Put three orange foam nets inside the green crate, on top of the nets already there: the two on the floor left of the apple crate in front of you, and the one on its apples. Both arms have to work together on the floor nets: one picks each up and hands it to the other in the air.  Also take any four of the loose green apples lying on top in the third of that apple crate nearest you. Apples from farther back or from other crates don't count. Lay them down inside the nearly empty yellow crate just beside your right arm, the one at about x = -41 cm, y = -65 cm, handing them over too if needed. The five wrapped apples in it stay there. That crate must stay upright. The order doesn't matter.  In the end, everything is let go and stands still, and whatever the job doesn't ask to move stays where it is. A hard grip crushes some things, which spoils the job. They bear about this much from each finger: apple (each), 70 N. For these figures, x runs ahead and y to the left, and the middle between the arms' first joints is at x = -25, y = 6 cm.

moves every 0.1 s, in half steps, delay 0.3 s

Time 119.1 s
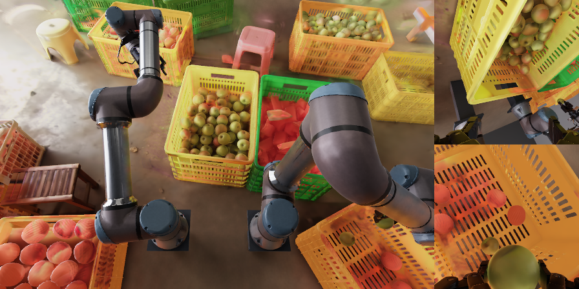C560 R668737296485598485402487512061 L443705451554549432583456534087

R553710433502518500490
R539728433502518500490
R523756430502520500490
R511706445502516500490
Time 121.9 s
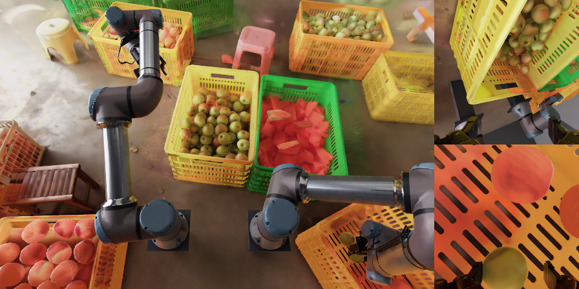C560 R677815274481598491408485535076 L443705451554549432583456534087

R504480502500500500505
R504486500500500500505
R502490500
R502492500
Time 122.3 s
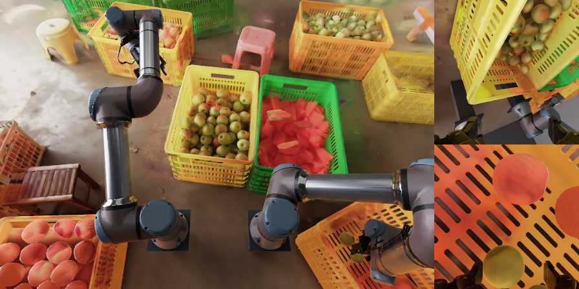C560 R678812274481598491408485535080 L443705451554549432583456534087

R502494500
R502496500
hold
hold
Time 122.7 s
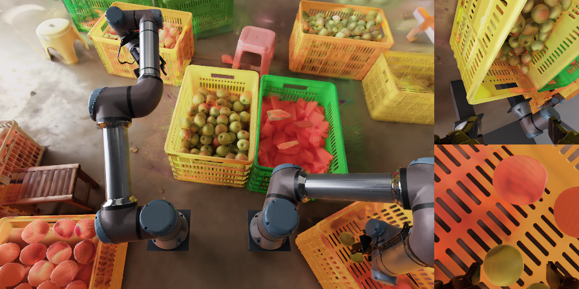C560 R678811274480598492408485535081 L443705451554549432583456534087

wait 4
R502488502
R507456513498498498500
R511410529
R511358549496498498500
R503308569494498497500
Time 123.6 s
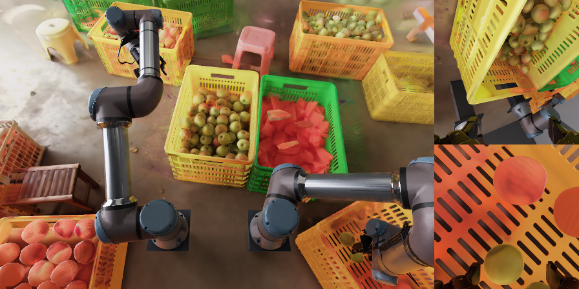C560 R678810275481598491408485535081 L443705451554549432583456534087

R491270588492498497500
R487314571494498497500
R470302581492498497500
R451298586492498495500
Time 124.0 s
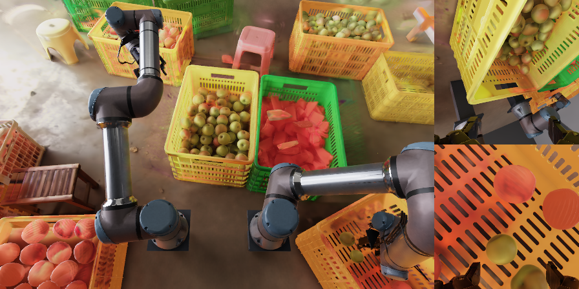C560 R680791281482598490407487535081 L443705451554549432583456534087

R435290592492498495500
R423298591494498495500
R422326581494498495500
R434370562
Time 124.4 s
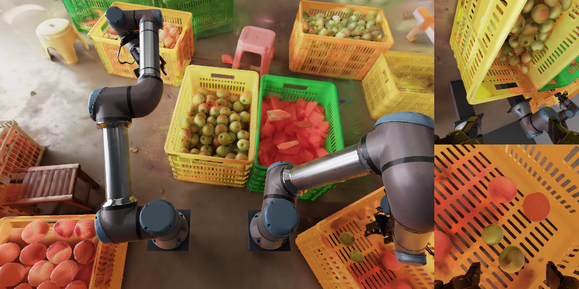C560 R677767291484598486407489534081 L443705451554549432583456534087

R452416540
R470452523
R483476510
R491490505
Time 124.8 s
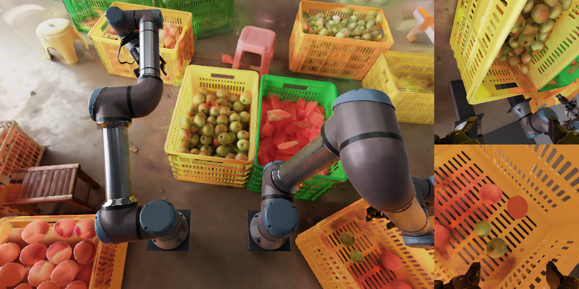C560 R668747300486598484406492534081 L443705451554549432583456534087

R496496502
hold
hold
R501502506
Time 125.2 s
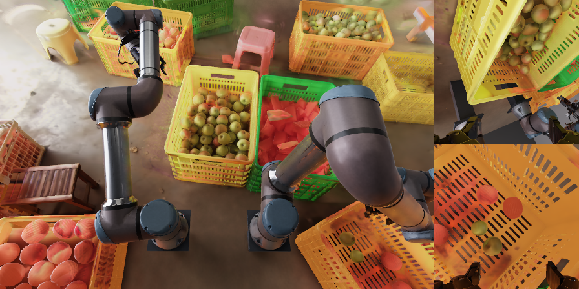C560 R666744302486598484406492534081 L443705451554549432583456534087

R504500524498498498500
R505498553
R505494591496496496500
R505490631497496494500
R498488671495494491500
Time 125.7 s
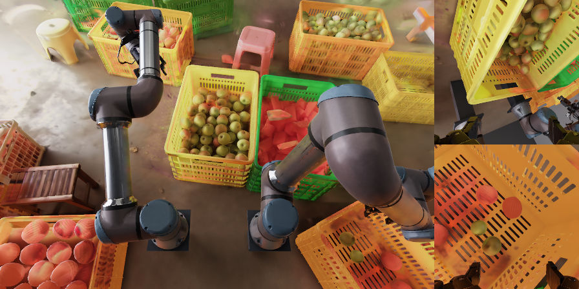C560 R666743303486598483406492533081 L443705451554549432583456534087

R484486707495494487500
R464484742495492485500
R440480767496492483500
R447484712497494488500
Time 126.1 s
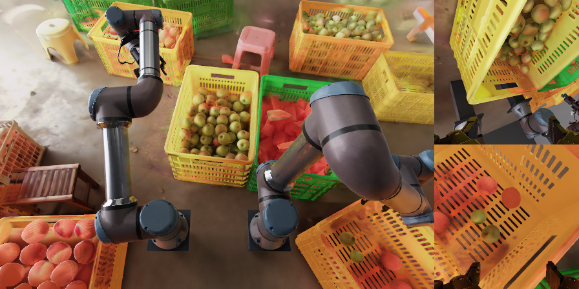C560 R666742320489598481405496532081 L443705451554549432583456534087

R422484726497494486500
R394482739500492484500
R409486692499494488500
R377484713501494486500
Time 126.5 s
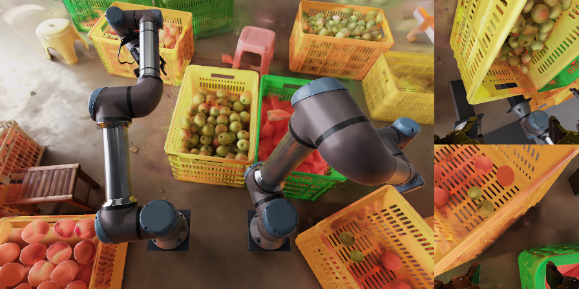C560 R660739349496598479404502529081 L443705451554549432583456534087

R341482726504492484500
R366486680503494488500
R328482694505492486500
R294480697505492486500
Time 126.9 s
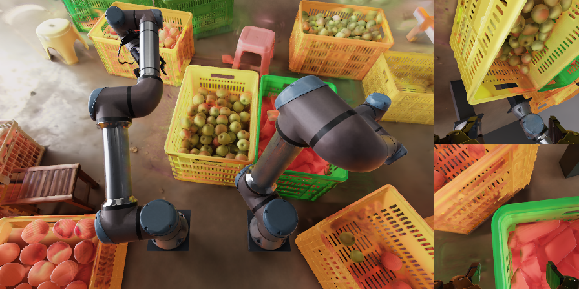C560 R647737375503598479404508526081 L443705451554549432583456534087

R328484654505494488500
R294482659507494489500
R266482650509494489500
R308486616507494491500
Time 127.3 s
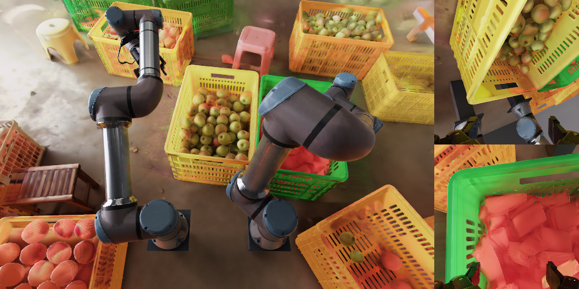C560 R626735398509598481404513523081 L443705451554549432583456534087

R280486611509494491500
R263484600509494491500
R310488574507494493500
R295488566509494493500
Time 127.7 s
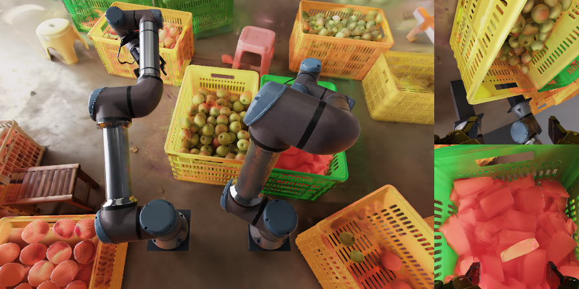C560 R601732415514598485404517521081 L443705451554549432583456534087

R292488554509494495500
R287488544509494495500
R298488533508496497500
R327490521508496497500
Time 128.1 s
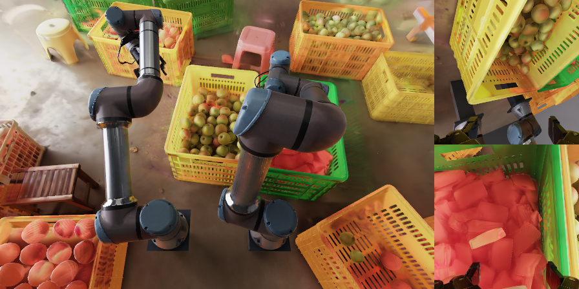C560 R576731424518598489404520519081 L443705451554549432583456534087

R370494514506498499500
R415496508
R451500505
R476502504
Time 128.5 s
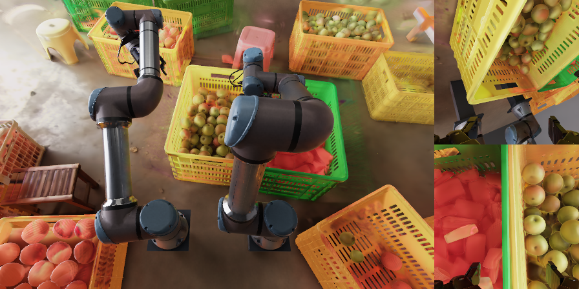C560 R553729428520598493404521518081 L443705451554549432583456534087

R488502503
R494502503
R498502504
R500502504
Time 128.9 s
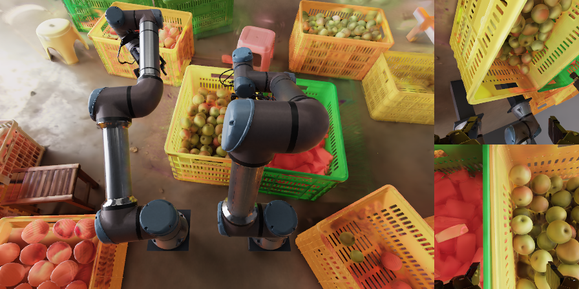C560 R547728428520598494404521518081 L443705451554549432583456534087

hold
R487524505
R456580514
R410656517502498498500
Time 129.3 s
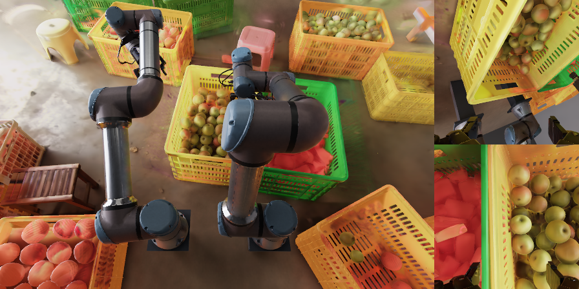C560 R546729428520598494404520518081 L443705451554549432583456534087

R366730509
R383700503
R369726483504498498500
R373722466
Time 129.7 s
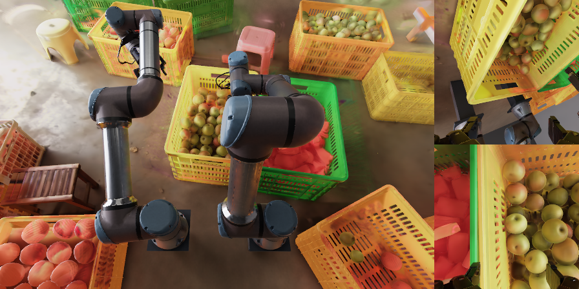C560 R540740430520598494404521518081 L443705451554549432583456534087

R401672466
R419642464
R450590473
R470554481
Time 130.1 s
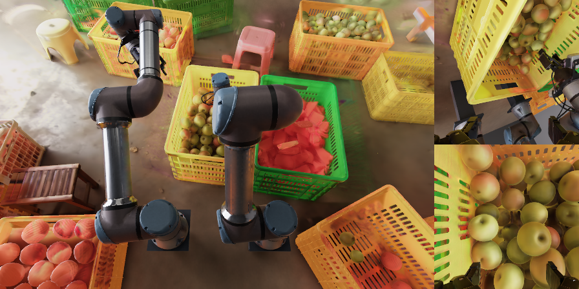C560 R524767429520598495404521518081 L443705451554549432583456534087

R485528489
R493514493
R496506496
hold
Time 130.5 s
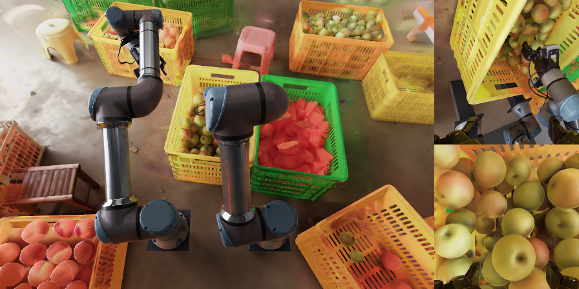C560 R518778426520598496404521518081 L443705451554549432583456534087

hold
hold
hold
R506508503
